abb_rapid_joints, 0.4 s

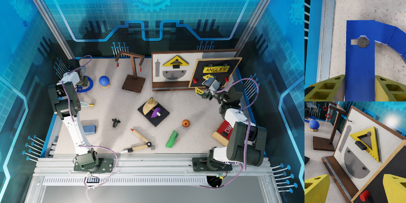R joints -16 78 35 33 -60 -36, 366 -256 230, 70 71 -10, 67 -60 44, 64. L joints 18 130 97 -29 -10 16, 513 474 44, 41 30 -86, 8 -95 -29, 32. Camera -158 -4 961, 50 0 -87, -1 -100 -1
T_ROB_R: MoveAbsJ [-16.1,78.1,34.6,32.6,-60.1,-36.4], vmax, fine, tool0;
T_ROB_R: g_MoveTo 64.4;
T_ROB_L: MoveAbsJ [17.8,129.8,96.7,-28.7,-10.4,16.4], vmax, fine, tool0;
T_ROB_L: g_MoveTo 32.0;

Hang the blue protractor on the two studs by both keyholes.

T_ROB_R: MoveAbsJ [-7.7,77.8,60.9,-31.5,-68.2,-82.5], vmax, fine, tool0;
T_ROB_R: g_MoveTo 64.5;
T_ROB_L: MoveAbsJ [20.5,111.0,81.2,-19.2,7.4,36.5], vmax, fine, tool0;
T_ROB_L: g_MoveTo 21.2;
